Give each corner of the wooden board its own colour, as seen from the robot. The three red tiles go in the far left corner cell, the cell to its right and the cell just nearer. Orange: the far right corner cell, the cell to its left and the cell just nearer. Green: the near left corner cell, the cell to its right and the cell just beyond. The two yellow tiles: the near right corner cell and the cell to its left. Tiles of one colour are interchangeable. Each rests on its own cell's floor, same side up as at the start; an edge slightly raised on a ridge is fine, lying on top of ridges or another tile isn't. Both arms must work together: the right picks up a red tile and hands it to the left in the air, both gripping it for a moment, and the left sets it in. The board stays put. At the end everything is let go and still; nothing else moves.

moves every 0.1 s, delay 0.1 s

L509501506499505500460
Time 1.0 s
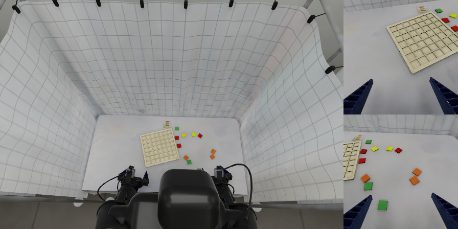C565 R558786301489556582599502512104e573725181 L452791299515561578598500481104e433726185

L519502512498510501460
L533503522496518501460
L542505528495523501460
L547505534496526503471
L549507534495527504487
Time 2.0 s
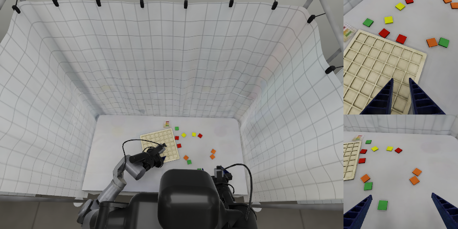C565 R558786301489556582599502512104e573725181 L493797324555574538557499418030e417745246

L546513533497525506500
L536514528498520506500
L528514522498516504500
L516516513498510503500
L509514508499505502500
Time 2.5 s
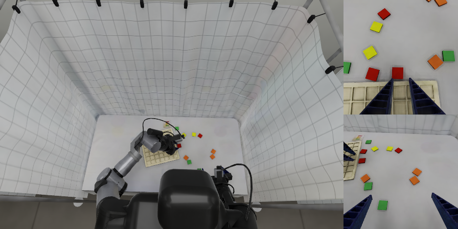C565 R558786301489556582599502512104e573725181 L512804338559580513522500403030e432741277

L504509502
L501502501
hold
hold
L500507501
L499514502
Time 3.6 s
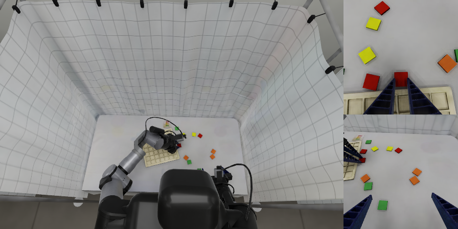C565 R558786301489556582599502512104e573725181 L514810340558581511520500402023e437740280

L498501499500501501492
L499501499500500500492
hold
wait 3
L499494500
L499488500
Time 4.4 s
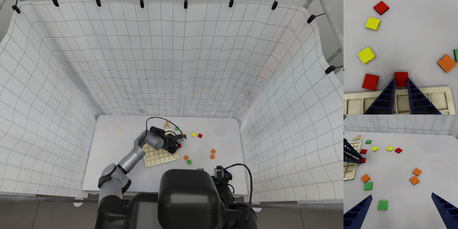C565 R558786301489556582599502512104e573725181 L514810339558581511519500402022e435739280

L491483503500493500490
L482481506500486500490
L470485507501477500490
L463488509501470499490
L460492508501469499490
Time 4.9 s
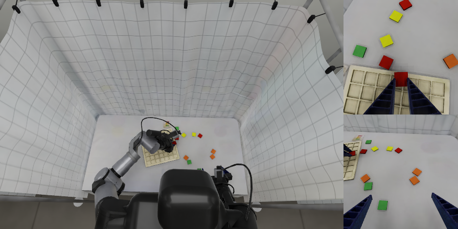C565 R558786301489556582599502512104e573725181 L503803342552581526545500411022e428740275

L459493509500468499490
L459495508500468499490
L459497508500468499490
L460499508500468499490
L459500509500467500490
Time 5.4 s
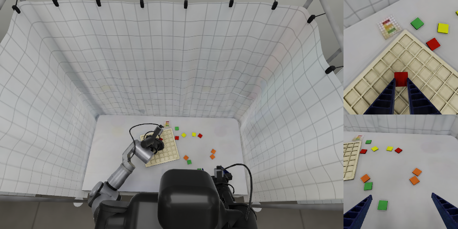C565 R558786301489556582599502512104e573725181 L481801348528581552588500452022e425746261

L460502508500467500490
L460503508500468499490
L462507507500471499490
L465510506500473500490
L476514503499481500490
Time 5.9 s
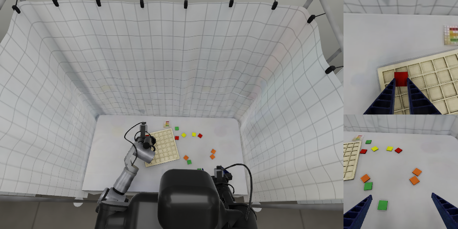C565 R558786301489556582599502512104e573725181 L460803353495580559600500508022e433750256

L485515503499488499490e499498508
L492509502500494499490e494497507
L497503501
hold
hold
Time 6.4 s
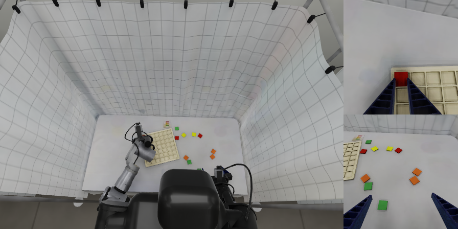C565 R558786301489556582599502512104e573725181 L454807354487581558597499523022e434750257

hold
L502503500
L504506499
L504504499
L502502499e496498503
Le495498503
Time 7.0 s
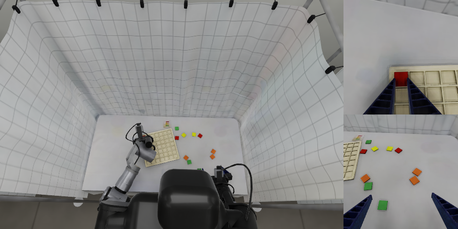C565 R558786301489556582599502512104e573725181 L455809353487581557597499524022e434750257

hold
hold
hold
hold
L500500500500500500514
L499500500500500500508
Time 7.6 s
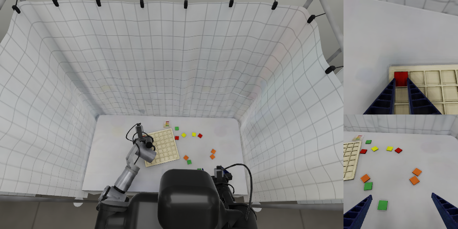C565 R558786301489556582599502512104e573725181 L455809353487581557597499523024e433750258

hold
hold
hold
hold
L500493500
L500487500
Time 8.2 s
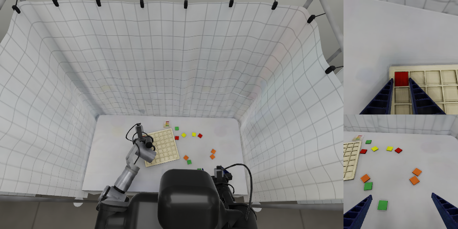C565 R558786301489556582599502512104e573725181 L455809353487581557597499524030e433750258

L500489501e493497504
L500495501e494497504
hold
hold
hold
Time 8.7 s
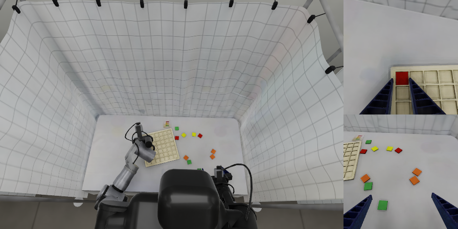C565 R558786301489556582599502512104e574724180 L454806353487581557597499524030e431749259

hold
R506500494
R511500488
R519502480
R523502476
R520503478
R514502484
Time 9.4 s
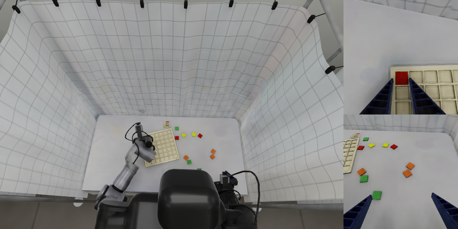C565 R565786293488556582599502512104e580715177 L454806353487581557597499524030e431749259

R507501492
R503501497
hold
hold
L508500501500503500500e501500502
L529500502499511499500e502499506
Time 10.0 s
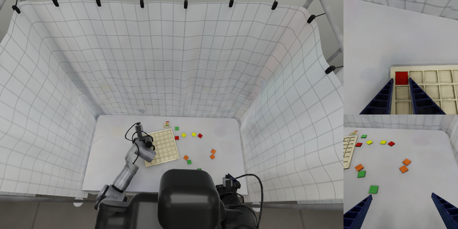C565 R568786290489556582599502512104e582711175 L455806353487581558597499523030e431749260

L557499501499522498500e504497512
L581497497499532498500e506496516
L597496488500540499500e508494520
L605495476501545499500e510492523
L605496461501548499500e510491524
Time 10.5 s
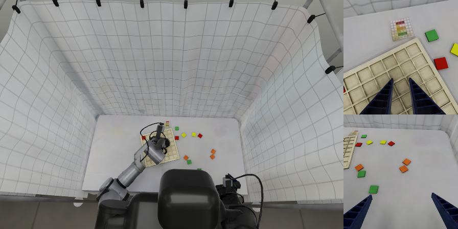C565 R568786290489556582599502512104e582711175 L493804349520582554595496470030e434747267

L596497449501548500500e511489525
L582499440502547501500e511488524
L567502436503545501500e510488522
L551505436502540501500e509488520
L535507442502534501500e508488518
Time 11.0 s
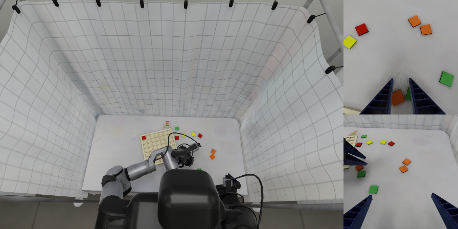C565 R568786290489556582599502512104e582711175 L536804319555581522540497409030e439741278

L522507452502528501500e507490514
L512507465501520501500e505492510
L505505480501511500500e503495506
L502502493501505500500e501498502
hold
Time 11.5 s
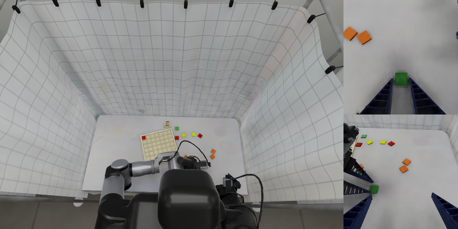C565 R568786290489556582599502512104e582711175 L545806300559581502504500400030e442737284

hold
hold
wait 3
L499507501
L498514501
L498514499
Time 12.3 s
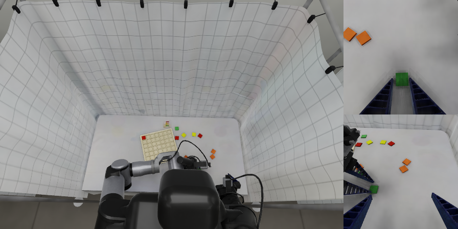C565 R568786290489556582599502512104e582711175 L545808300559581502503500400030e442737284

L499510498
L500504498500500500483
L499501498500500500483
L499501498500500501490
L499501498499500501492
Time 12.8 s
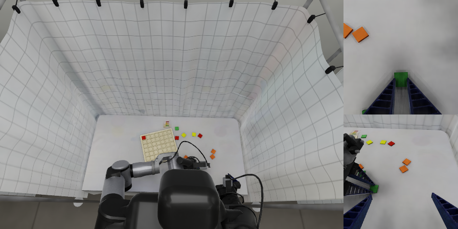C565 R568786290489556582599502512104e582711175 L545810300559581502503500400022e443738283

L499501499499500500492
L499501500500500500492
hold
hold
hold
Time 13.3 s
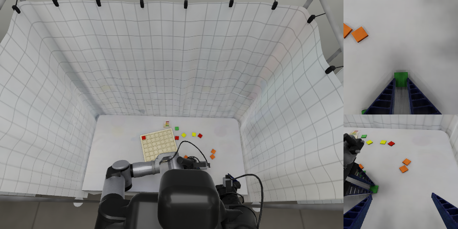C565 R568786290489556582599502512104e582711175 L545810300559581502503500400022e442738283

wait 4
L499494499
L499488499
L488482503500499499490
L475480506501498499490
L458485508501496500490
L450487507500496499490
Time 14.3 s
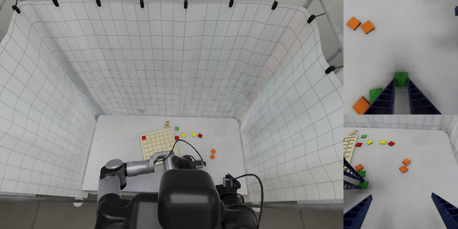C565 R568786290489556582599502512104e582711175 L536805301558581503505500400022e434735283

L443491508500496499490
L445492509501496499490
L445495509500496500490
L444496509500496499490
L443498510501495499490
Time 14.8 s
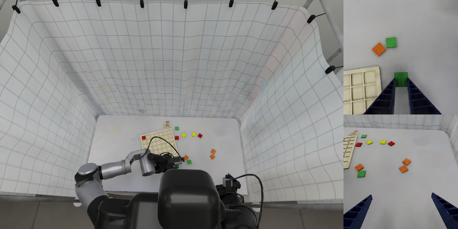C565 R568786290489556582599502512104e582711175 L506802306558581507513500401022e409726277

L443500509501495500490
L443502509500496500490
L443503510500495500490
L447508511501495500490
L454511509501496500490
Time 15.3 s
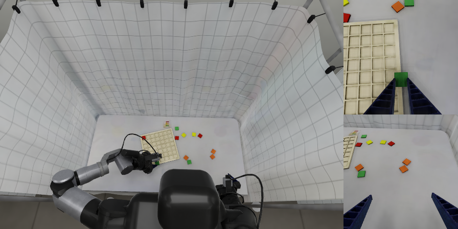C565 R568786290489556582599502512104e582711175 L477803310558581512521500402022e393712268

L468514506500497501490
L480514504
L493507502
L498503502
L502500502
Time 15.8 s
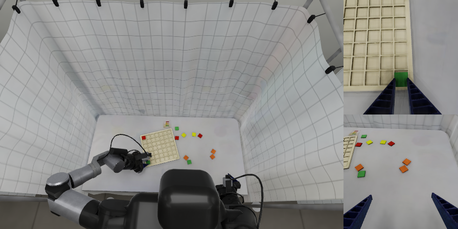C565 R568786290489556582599502512104e582711175 L465808312557581514524500403022e390709265

L502499502
L502499501
L502499501
L502499501
L502499501
L502499501
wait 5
L501502500
L502504499
L500503499
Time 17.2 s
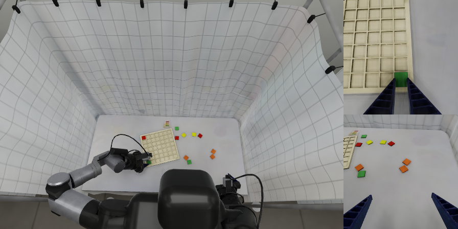C565 R568786290489556582599502512104e582711175 L466808312557581514523500403022e390710265

L498502499
L498501500
L498501500
L498501500
L498501499
L498501499
L498501500
L498501500
L498501500
L498501500
L498501499
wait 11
L500500500500500500514
L500500500500500500508
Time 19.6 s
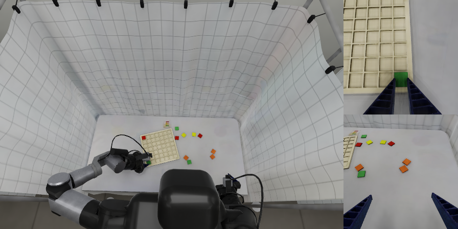C565 R568786290489556582599502512104e582711175 L465809312557581514524500403024e390710265

hold
hold
hold
hold
L505492505
L510484510500500501500
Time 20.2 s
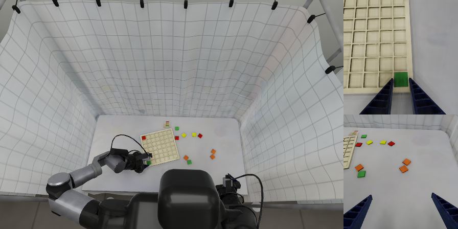C565 R568786290489556582599502512104e582711175 L466809312557581514524500403030e391710266

L524480524500501502500
L535482534500501503500
L544486543501501503500
L544491545500501503500
L545495546500501503500
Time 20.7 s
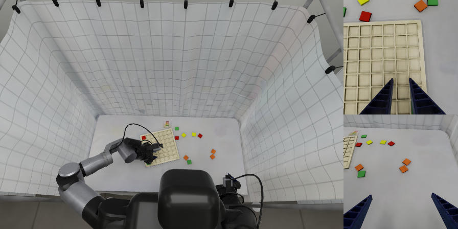C565 R568786290489556582599502512104e582711175 L481802325553584512522500403030e401713278

L544498546499501504500
L543502544499501504500
L542504544500500504500
L533509535499500504500
L526511528
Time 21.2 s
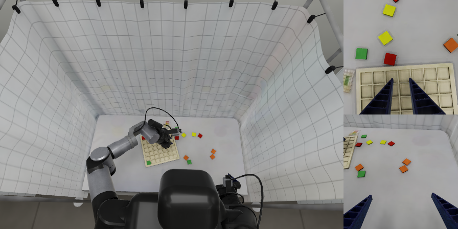C565 R568786290489556582599502512104e582711175 L504802346548587510520500402030e427719295

L513513518
L507511511
L502506506
L502500503
L502498501
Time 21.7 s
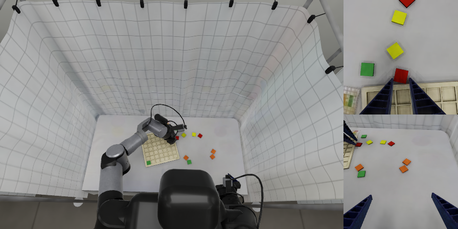C565 R568786290489556582599502512104e582711175 L509808353546588509520500402030e442720298

L502498501
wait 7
L501505499
L501510499
L500511499
L498509500
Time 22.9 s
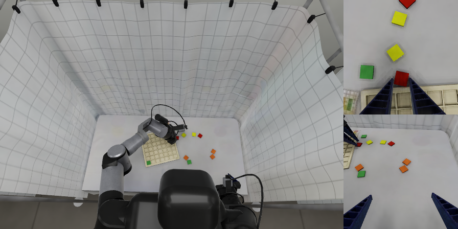C565 R568786290489556582599502512104e582711175 L510809353547588509520500402030e443721298

L499504500500500501483
L499500500500500501483
L499500499500500501489
L500500499500500500490
L499501500500500500490
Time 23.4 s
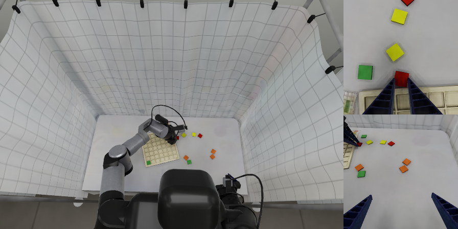C565 R568786290489556582599502512104e582711175 L510810353546588509520500402024e444721298

hold
hold
hold
hold
R500489500500500500460 L499494499
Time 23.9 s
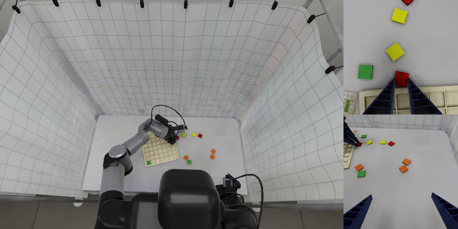C565 R568786290489556582599502512104e582710175 L510810353546588509520500402024e443721298

R500478500500500500460 L499487499
R500483501500500500460 L487483498500499501490
R500495501500500500460 L477481497500497500490
R500500500500500500470 L459486494500495500490
R500500500500500500486 L449490491500493500490
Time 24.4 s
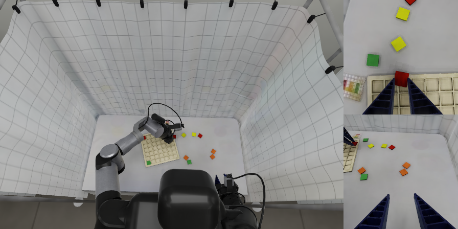C565 R568781290489556582599502512038e582708174 L503803353546588511524500403024e433718297

L443495491500492500490
L445497490500493500490
L444501490500492500490
L444503491500492500490
L449508491499493500490
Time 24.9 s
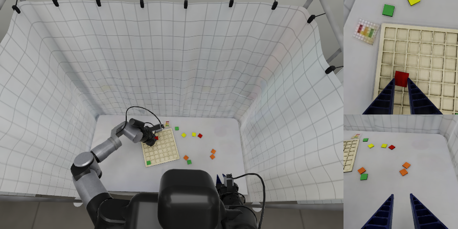C565 R568781290489556582599502512030e582708174 L474802349543588518537500407024e410715288

L454510493500494500490
L469514495500495500490
L480516496499497500490
L493509498
L497503500
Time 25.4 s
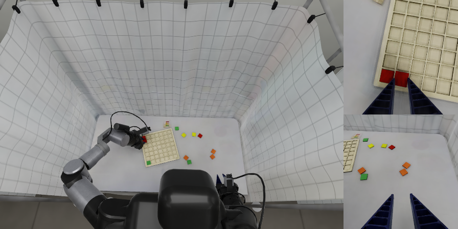C565 R568781290489556582599502512030e582708174 L457807347542588521544500410024e402714280

hold
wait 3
R502502502e500503501
R506508507498500498500e499513505
R512516514496499495500e499525511
R514520521496498494500e498535518
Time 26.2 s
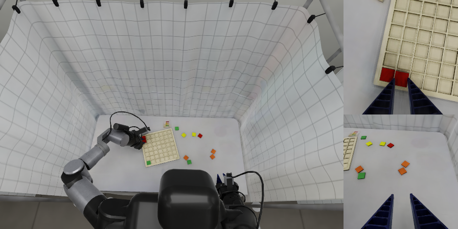C565 R570783292489559580599500513030e582712176 L457808347542588521545499411024e403715280

R512522527496496494500e497542524
R506521531495494496500e496546531
R499517535495492498500e495546538
R490511537496490500500e494543542
R481505535497488502500e492538544
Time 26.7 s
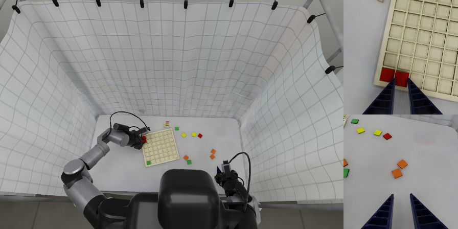C565 R572794305485567573597495525030e580732191 L457808347542588521545499411024e403715280

R476500532498487503500e491532543
R475496527499487504500e492525538
R478494521500489504500e494517531
R486495513500494503500e496510519
R495498505e498504508
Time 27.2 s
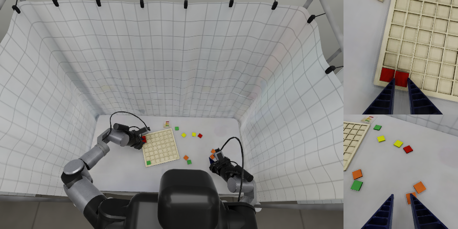C565 R560793318466568565589501545030e577746208 L457808347542588521545499411024e403715280

hold
hold
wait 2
R497502511499496499500 L501502500
R493504521498492498500 L501504499
R488506539497486496500 L500503499
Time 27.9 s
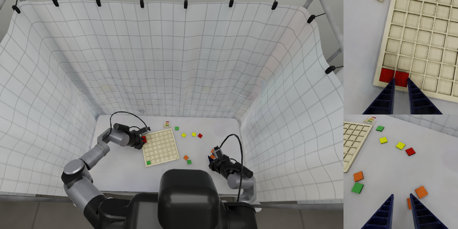C565 R559794322463568563587502549030e579747216 L457808347542588521545499411024e403715280

R485511550495482496500e530500578 L499502499
R484513557495481495500e523493586 L499502499
R485517555495481494500 L499502499
R486519545496485495500
R492520535496489496500
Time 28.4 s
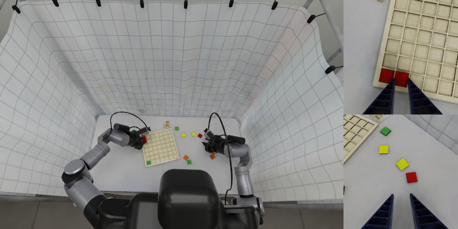C565 R551800347452576544567500574030e588746250 L457808347542588521545499411024e403715280

R495520520497493497500
R497517513499496498500
R498511504
R499503502e504497503
Re505498500
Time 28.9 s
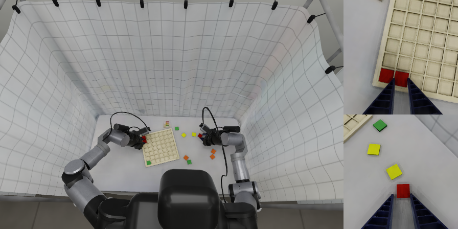C565 R549808354451579536560501580030e585742265 L457809347542588521545499411024e403715280

hold
hold
hold
R502502501 L500500500500500500514
R505505501 L500500500500500500508
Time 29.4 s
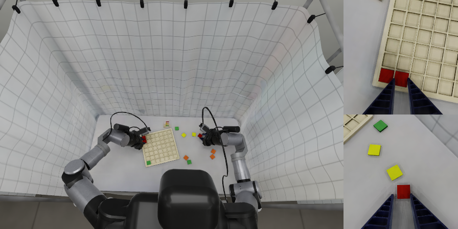C565 R549808355451579536560501580030e586741265 L457809346542588521545499411025e403715280

R504507501
R502506501
R500506501e506496502
R498506500e507495502
R501504499500500499483
